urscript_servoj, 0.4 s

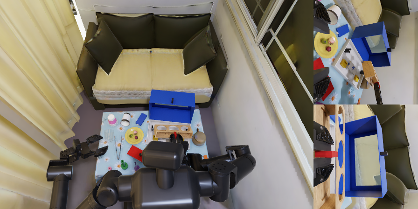R joints -50 -53 111 -134 -51 -25 -87, 370 -109 209, 93 5 -36, -1 -99 -14, 12. L joints 42 47 38 -111 39 3 -66, 330 346 248, 50 -79 -35, -85 -53 0, 65. Camera -143 45 1392, 54 -3 -84, -5 -100 1
servoj([-0.8799, -0.9257, 1.9314, -2.3342, -0.8936, -0.4322, -1.5107]) # right
rq_move(218) # right
servoj([0.7405, 0.8173, 0.6556, -1.9328, 0.6870, 0.0486, -1.1471]) # left
rq_move(55) # left

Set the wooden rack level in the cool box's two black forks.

servoj([-0.6004, -0.6438, 1.6913, -1.9185, -0.6847, -0.3753, -1.5723]) # right
rq_move(255) # right
rq_move(52) # left
